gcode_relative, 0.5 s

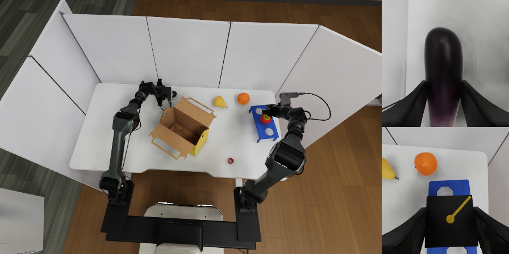R 417 -436 204, 65 9 -76, 12 -99 -2, 54. L 599 156 38, 45 -29 -84, -89 -5 -46, 39. Camera -153 -38 1067, 46 2 -89, 5 -100 1

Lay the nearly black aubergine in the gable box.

T1 G91 G1 X-40.0 Y14.9 Z3.8 A-0.2 B0.3 C11.8 S43.3
T2 G91 G1 X-37.5 Y-20.3 Z128.9 A-0.1 B-4.5 C-4.7 S28.5
